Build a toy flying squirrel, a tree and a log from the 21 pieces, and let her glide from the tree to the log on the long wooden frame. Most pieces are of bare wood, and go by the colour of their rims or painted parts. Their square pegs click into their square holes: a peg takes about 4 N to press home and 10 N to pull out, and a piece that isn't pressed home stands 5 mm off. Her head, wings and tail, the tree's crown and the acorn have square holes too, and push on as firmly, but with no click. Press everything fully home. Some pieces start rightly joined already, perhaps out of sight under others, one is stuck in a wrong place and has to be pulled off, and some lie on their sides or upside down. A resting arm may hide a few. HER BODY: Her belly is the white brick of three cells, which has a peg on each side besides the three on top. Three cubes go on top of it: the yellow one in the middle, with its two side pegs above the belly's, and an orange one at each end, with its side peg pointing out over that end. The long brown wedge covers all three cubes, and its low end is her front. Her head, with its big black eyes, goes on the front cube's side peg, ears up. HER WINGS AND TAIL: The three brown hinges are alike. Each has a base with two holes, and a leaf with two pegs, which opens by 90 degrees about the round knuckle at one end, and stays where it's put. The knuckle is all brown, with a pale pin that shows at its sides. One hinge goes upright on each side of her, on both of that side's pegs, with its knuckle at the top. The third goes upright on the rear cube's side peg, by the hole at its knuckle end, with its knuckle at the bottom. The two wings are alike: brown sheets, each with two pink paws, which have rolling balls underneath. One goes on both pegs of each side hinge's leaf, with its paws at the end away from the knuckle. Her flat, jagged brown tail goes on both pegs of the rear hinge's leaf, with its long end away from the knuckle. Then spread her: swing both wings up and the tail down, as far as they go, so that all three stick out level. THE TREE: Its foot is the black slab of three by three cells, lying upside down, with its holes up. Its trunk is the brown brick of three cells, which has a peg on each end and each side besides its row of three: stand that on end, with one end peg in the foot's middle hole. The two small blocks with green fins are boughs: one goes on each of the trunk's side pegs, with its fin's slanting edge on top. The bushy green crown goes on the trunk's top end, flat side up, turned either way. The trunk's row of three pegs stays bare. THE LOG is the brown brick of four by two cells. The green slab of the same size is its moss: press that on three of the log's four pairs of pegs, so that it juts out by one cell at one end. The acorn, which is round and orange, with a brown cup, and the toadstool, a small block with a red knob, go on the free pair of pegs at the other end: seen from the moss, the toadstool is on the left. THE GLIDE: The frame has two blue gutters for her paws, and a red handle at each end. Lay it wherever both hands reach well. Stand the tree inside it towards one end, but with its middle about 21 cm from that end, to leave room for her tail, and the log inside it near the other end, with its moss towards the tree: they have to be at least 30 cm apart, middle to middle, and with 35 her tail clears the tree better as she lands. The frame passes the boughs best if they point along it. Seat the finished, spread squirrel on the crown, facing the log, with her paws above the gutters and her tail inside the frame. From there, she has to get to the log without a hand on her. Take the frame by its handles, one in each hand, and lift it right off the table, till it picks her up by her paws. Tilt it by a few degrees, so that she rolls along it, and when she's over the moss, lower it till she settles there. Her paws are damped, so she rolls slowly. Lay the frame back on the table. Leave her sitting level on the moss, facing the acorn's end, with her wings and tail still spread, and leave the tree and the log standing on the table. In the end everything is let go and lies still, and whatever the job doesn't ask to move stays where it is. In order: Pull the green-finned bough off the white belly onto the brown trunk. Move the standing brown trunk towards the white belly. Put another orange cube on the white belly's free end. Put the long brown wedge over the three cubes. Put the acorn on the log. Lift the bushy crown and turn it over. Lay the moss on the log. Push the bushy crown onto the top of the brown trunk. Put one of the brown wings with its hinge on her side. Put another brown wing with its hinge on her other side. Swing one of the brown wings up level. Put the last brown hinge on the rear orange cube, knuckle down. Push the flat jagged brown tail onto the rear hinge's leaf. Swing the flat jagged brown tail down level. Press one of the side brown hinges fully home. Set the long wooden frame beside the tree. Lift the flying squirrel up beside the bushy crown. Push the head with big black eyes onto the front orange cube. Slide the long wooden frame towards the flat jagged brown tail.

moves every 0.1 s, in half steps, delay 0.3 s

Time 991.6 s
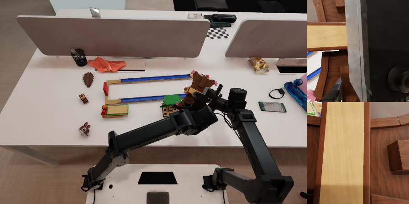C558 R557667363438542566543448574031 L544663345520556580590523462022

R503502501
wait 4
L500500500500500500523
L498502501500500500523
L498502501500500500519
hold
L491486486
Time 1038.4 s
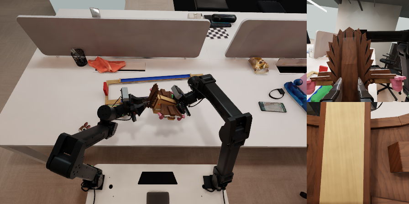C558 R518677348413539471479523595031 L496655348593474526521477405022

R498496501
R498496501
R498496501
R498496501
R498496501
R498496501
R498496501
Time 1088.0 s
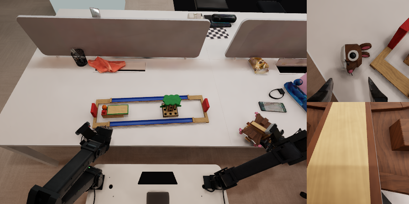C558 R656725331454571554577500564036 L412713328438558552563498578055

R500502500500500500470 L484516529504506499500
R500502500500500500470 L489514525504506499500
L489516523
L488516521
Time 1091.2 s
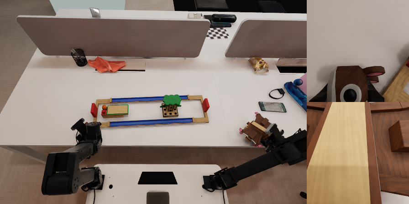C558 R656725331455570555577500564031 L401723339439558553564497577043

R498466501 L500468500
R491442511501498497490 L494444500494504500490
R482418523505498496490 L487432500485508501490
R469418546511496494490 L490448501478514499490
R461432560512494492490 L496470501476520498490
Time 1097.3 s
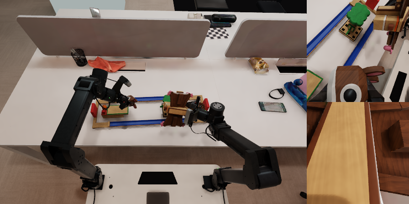C558 R536685359416520551516420558031 L475668354569570517554464424043

R498484501505498502490 L575492472491524486490
R500492500 L576492470489524487490
L550490479492516488490
L541492484493510492490
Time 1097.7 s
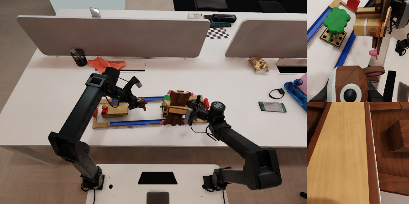C558 R535682359416517551516418555031 L490668350575566500537457418043

L541494484496508493490
L544496485496510493490
L537496490496508493490
L528494490496506493490
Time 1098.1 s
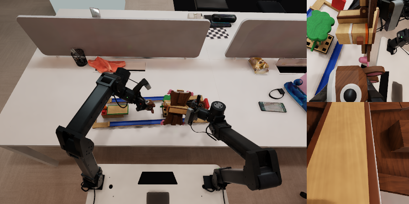C558 R535682359415517551516418555031 L498669348577563492530454417043

L525490492496504493490
L523490492497502492490
L521492493498502494490
L521492493496502495490
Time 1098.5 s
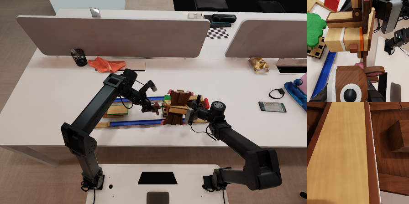C558 R535682359415517551516418555031 L504670347577563488526452416043

L520492495496502495490
L518492496
L511490496
L507490496
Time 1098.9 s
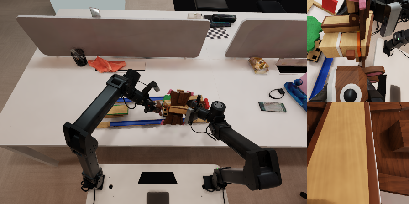C558 R535682359415517551516418555031 L507671346577562487526451417043

L504490494
L504490494
L504490494
L504490494
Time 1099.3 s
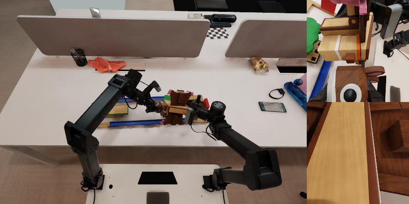C558 R535682359415517551516418555031 L508671347578562488526451417043

L504490494
L502492495
L501496496
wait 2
L502496499499502498490
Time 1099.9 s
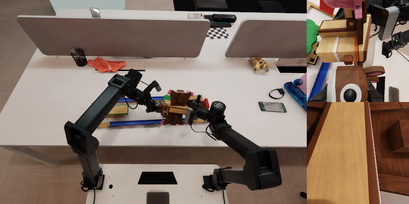C558 R535682359415517551516418555031 L508670346578561487524450417043

L504494501497502499490
L507496502
L509504501
L509506501
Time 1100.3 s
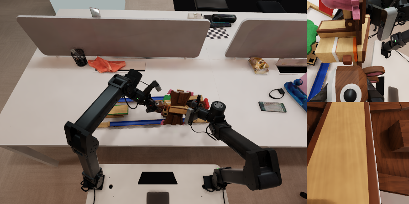C558 R535682359415517551516418555031 L508669346579560486524450417043

L510506503
L508506506
L507506508
L506506506
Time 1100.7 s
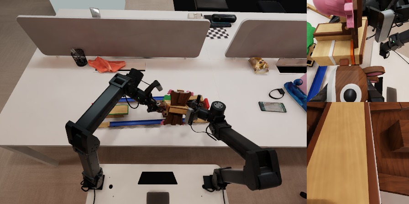C558 R535682359415517551516418555031 L510669345579560485523449417043

L506506506
L506506504
L502508506
L501508508
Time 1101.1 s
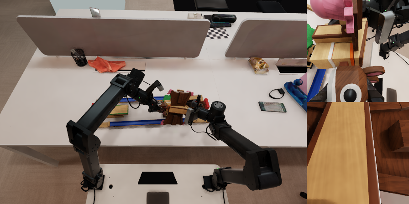C558 R535682359415517551516418555031 L511669345579559485522449417043

L501510510
L501506510
L503502509
L504500505
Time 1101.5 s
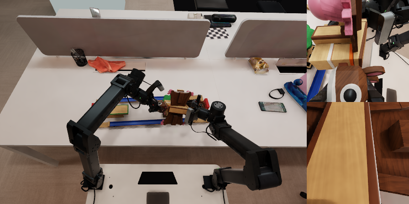C558 R536682359416517551516418555031 L512670346579559485523448417043

L505500502
L504504501
L504506499
L504508501
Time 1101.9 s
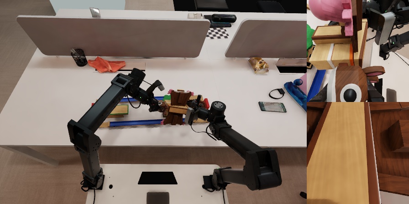C558 R536682360416517551517418555031 L512669346579559485523448418043

L503508503
R494496496503496501490 L510506505502502499490
R492492494503494501490 L515506506
R486490490505492502490 L521506506504504499490
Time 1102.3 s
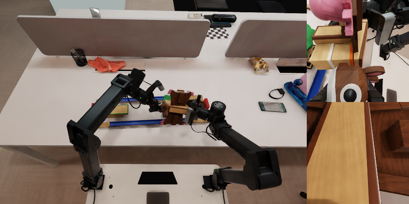C558 R536682360416517551516418555031 L512669346579559485523448418043

R482488485505488502490 L527508504505504496490
R476484481508486504490 L528506501505506496490
R473480476508482504490 L532504500504508494490
R473480476506480506490 L529504498504508494490
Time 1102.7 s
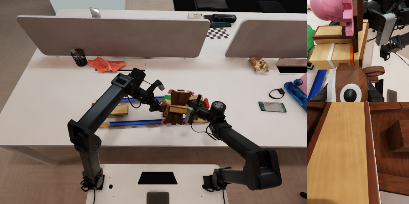C558 R536682360417517552517418554031 L512670347579560486524449417043

R470482474506480504490 L528502495504508492490
R469480472506478506490 L528502495504508492490
R469480472506478506490 L528502495504508492490
R474482475506482504490 L523502494502508495490
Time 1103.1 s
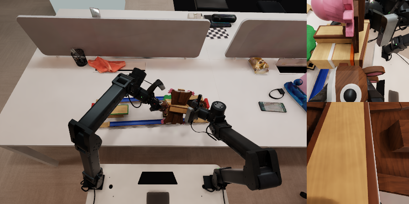C558 R537682361418518554517417554031 L512670348579560487525450417043

R478486478504484505490 L519502494502506495490
R481490481501486504490 L516502492501506496490
R484492484501488504490 L514502493
R487494486501490504490 L513502494499504498490
R490496489501492502490 L511502494
R490494489501492502490 L511502494
